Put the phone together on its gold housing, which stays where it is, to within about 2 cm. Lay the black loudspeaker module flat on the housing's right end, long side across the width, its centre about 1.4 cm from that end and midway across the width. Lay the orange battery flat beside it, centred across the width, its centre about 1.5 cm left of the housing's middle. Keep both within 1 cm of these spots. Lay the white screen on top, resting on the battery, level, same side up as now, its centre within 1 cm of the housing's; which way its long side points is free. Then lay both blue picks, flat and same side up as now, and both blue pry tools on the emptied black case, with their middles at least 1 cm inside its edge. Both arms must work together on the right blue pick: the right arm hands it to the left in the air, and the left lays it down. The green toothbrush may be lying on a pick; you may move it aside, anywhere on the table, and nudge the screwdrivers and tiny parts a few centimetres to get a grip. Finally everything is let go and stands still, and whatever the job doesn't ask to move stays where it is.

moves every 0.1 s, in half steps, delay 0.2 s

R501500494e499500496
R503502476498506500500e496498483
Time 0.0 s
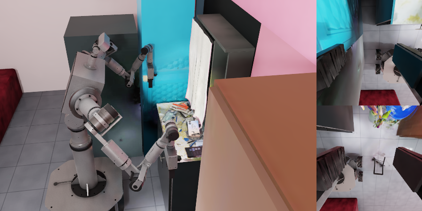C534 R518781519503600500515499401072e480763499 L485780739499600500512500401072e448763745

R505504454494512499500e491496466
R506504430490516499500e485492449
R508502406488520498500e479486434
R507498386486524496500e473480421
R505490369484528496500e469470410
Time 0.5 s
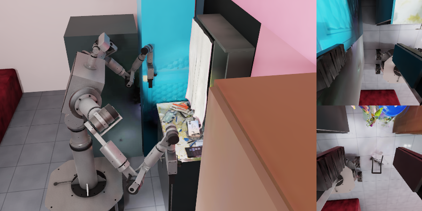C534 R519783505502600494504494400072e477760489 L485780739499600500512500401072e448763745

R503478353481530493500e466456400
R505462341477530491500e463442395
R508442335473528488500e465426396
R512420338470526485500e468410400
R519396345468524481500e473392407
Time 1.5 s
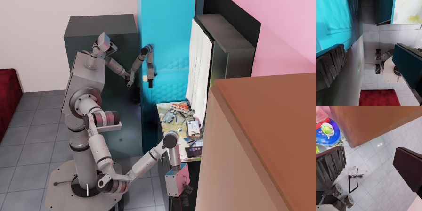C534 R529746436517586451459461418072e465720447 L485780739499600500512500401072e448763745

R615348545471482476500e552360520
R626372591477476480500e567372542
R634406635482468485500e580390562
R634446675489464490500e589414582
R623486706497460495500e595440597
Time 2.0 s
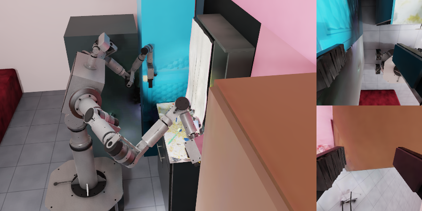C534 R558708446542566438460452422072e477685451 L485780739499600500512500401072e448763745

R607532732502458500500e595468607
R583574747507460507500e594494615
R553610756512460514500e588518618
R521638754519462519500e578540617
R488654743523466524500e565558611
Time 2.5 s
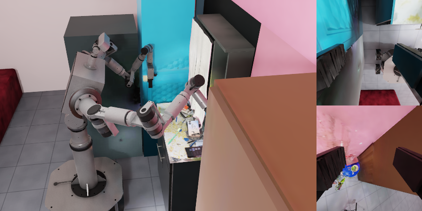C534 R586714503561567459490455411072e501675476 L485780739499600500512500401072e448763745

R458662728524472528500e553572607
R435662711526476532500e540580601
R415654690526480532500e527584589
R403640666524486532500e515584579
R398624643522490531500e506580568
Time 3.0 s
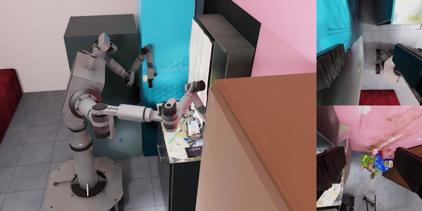C534 R575758568547588495524482405072e516692505 L485780739499600500512500401072e448763745

R401604621520492527500e500574557
R413582598517496525500e496562544
R426562576513498520500e493550535
R445542555510498514500e495536523
R469524530507498507500e496520512
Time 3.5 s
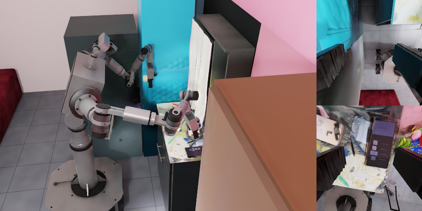C534 R554782596525596512531503405072e517709518 L485780739499600500512500401072e448763745

R488508512e499508506
R497500504
R499496504
R499498504
hold
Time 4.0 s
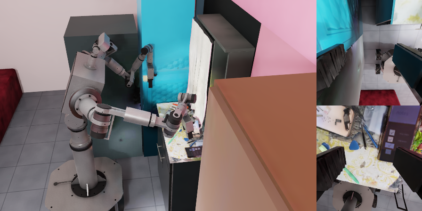C534 R548786601520597516531509405072e516714523 L485780739499600500512500401072e448762745

R513508520499498496461 L522508487500506500488
R529520539497496493461 L544518474500512500488
R544536569498494488485 L569528460500520500495
R558548589496492483500 L590536449500524500500
R548544584496492485500 L597540444500526500500
R540536573498492488500 L600540442500528500500e547470483
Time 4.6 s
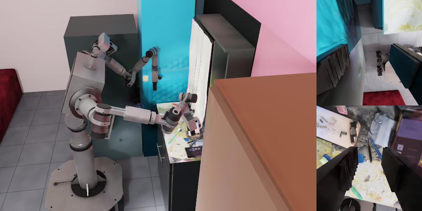C534 R558794614528595515536504407035e513716534 L500786730499600500499500400061e453760743

R526528546497496492500 L600538442500528500500
R509522524 L599538444500526500500
R502512510 L597538444500526500500
R499504504 L595536443500526500500
L582530451500522500500
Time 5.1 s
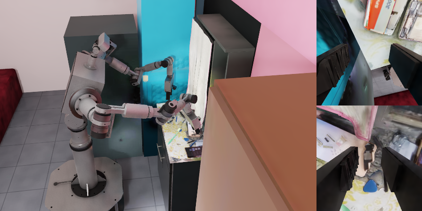C534 R564800625534593514538500408034e507718551 L526797715500600499473499404060e465751735

L569524460500518498500
L540520476500510498500
L516518488502504500500
L505512497
hold
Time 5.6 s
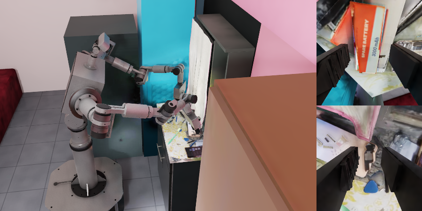C534 R564800625534593514539500408034e507718552 L541804706500600499461499408060e474744726

hold
hold
R502514498 L500514502498502500500
R506528499 L499528504
R502530498 L499528504
R500526500 L500524502
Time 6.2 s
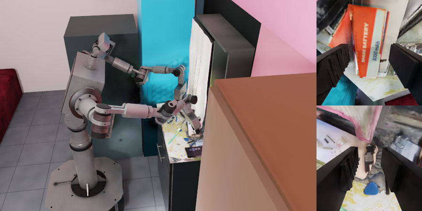C534 R565802625534593514539500408034e507719552 L542806706501600499460499409060e474744725

R500514500 L498512500
R498504500 L498504500
hold
hold
hold
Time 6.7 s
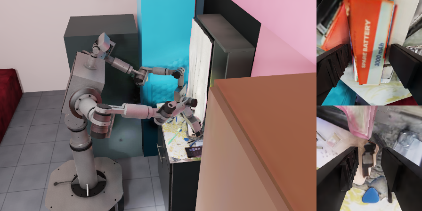C534 R565806625534593514539500408034e505720553 L542810706501600498460499408060e473745725

hold
R500502498
R500504498
R498504500
R498506500
R500506500
R500504500
R500502500
hold
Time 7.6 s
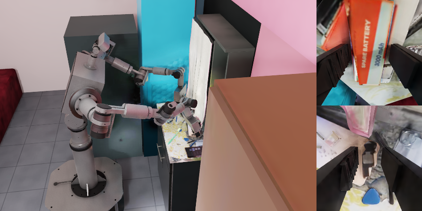C534 R565807625534593514538500408034e505721553 L542810706501600498460499408060e473745725

hold
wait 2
R500500500500500500466 L500500500500502500476
R500498500500500500466 L500500500502502500476
R500498500500500500481 L500500500502500500490
R500500500500500500481 L500500498500500500492
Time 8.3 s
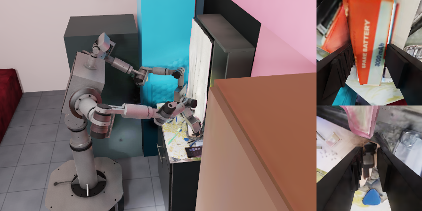C534 R565807625534593515539500408020e505721553 L542810706501600499459500409045e473745725

R500500500500500500481 L500500500500500500492
L500500500500500500492
R500478500
R500456500
R468456528508516499490
R433464555516532498490
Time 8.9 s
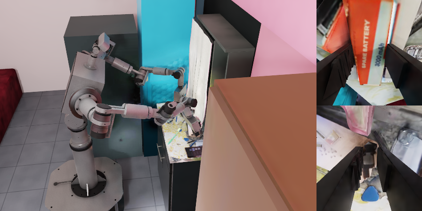C534 R565803625534593514539500408020e505721554 L542810706501600499459500409045e473744725

R411482572521538497490
R402496578523540497490
R395502580524540500490
R395500582526540500490
R397500580526540500490
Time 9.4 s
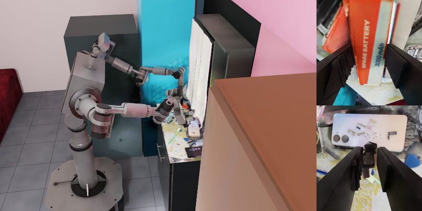C534 R542799642541589518502519402020e501721559 L542810706501600499459500409045e473744725

R397500580526540502490
R411504568522532501490
R425506556520526501490
R459516530510514501490
R484526512
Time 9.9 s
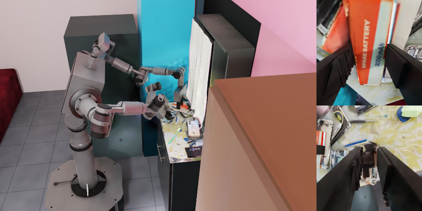C534 R519799661548585522469540414020e489725572 L542810706501600499459500409045e473744725

R498518500
R498504500
hold
hold
R500510500
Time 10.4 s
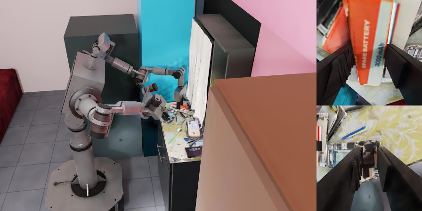C534 R517803662548585522468540414020e485727575 L542810706501600499459500409045e473744725

R498522500
R498520500
R500516500
R500508500
hold
hold
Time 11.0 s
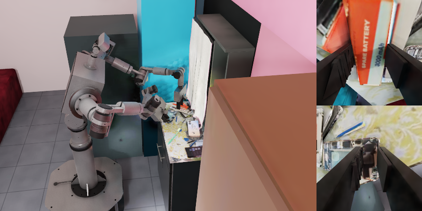C534 R517806662548585522468540414020e484728575 L542810706501600499459500409045e473744725

hold
R500498500502498500514 L498478498
R500498502502498500511 L498456498500502500490
R503482494496496499500 L487460480498536500490
R501462490494492499500 L471476461500570500490
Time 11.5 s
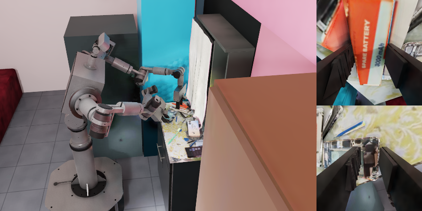C534 R517806662548585523469541414033e486728574 L541806706500600500458500409045e473745725

R513470466481464503500 L465492452500582500490
R523490441467438505500 L463500452500584500490
R531498426465430505500 L461502452500584500490
R530500421467426507500 L461500450500584500490
R532500418469424507500 L461500452500582500490
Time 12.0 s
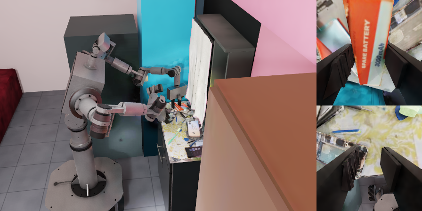C534 R519802651536591520506519402032e495725565 L532803694500600499408499462045e472746726

R530498420473422508500 L462502454500582500490
R527498423476424509500 L469506461500568500490
R527500425480426509500 L476510468500554500490
R521500436484440510500 L486520484500530500490
R518500448489450508500 L495528495500508500490
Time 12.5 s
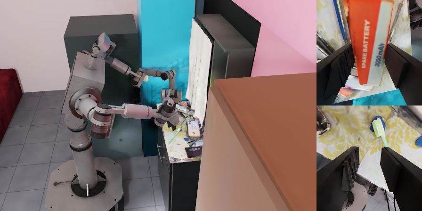C534 R526802633516597516567501425032e506721551 L524803684499600499403499524045e470748725

R511506469495468505500 L498518500
R505512482500484502500 L498506500
R501508490500492502500
R501502496
hold
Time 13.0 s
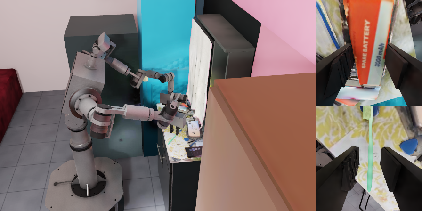C534 R529804623506599512588500452032e509720545 L522807682499600499405500532045e469749725

hold
hold
R494516489 L502506500500506500490
R487532480 L504514499500510500490
R490536484 L502514500
R495534493 L500512500
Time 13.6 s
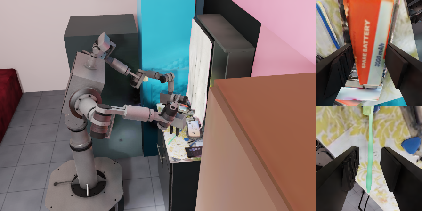C534 R528807621506599513588501452032e509721544 L523808682500600499407500536045e469750725

R498520498 L500506500
R498506498
hold
hold
R502500500500500500469 L500500500500500500514
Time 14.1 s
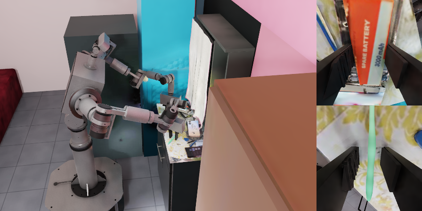C534 R527811620506599512588501452032e509724542 L523810682499600499407500537045e469750725

R502500498500500500469 L500500500500500500513
R502500498500500500492 L500480500
R502500500500500500492 L500460500
R500500500500500500492 L501462520500470498500
L500472544500442498500
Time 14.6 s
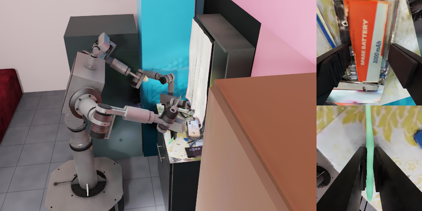C534 R527811620506599512588501452009e509724542 L522808682499600500407499537058e469750726

L498488556500430500500
L497498560500424500500
L497500562500422500500
L495502560500422500500
L495502560500422500500
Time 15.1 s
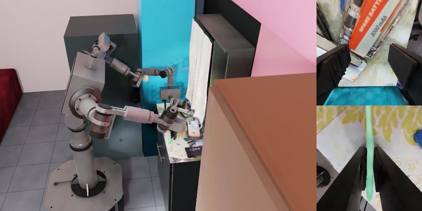C534 R527811620506599512588501452009e509724542 L522803696500600500404500472058e466752731

L495500560498422500500
L496502556498430500500
L497504550500438500500
L499520534500458500500
L499536520500474500500
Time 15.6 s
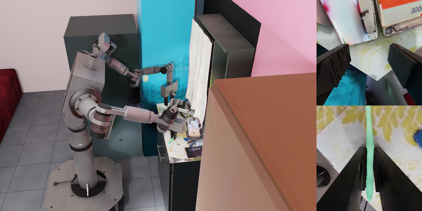C534 R527811620506599512588501452009e509724542 L521803711500600499444499417058e461756735

L497536510500486502500
L497530504
L500516500
L500506500
hold
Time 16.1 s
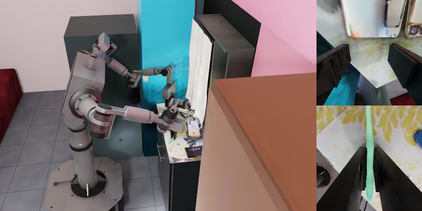C534 R527811620506599512588501452009e509724542 L521810714500600499454499411058e458758736

hold
hold
L499500496500498500514
L499500492500496500514
L503502490500496500500
L508502489500496500500
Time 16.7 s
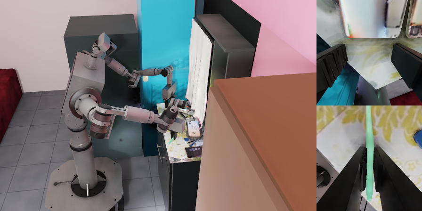C534 R527811620506599512588501452009e509724542 L521810713500600499455499411071e459758735

L516500486
L524500485
L522500487
L520498489
L511498494
